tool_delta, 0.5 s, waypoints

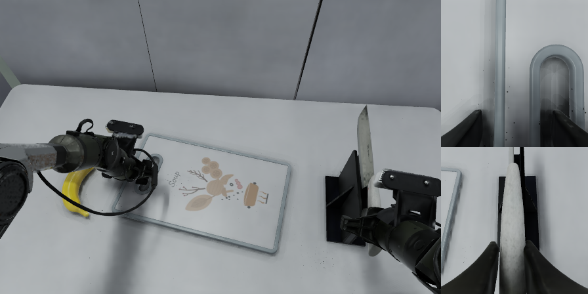R 253 538 235, 6 79 61, 99 4 -15, 18. L -197 697 417, 9 93 35, 97 0 -24, 55. Camera 710, 0 82 58, 100 0 0

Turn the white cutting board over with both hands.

R497502509497497499482 L500500500500500500501
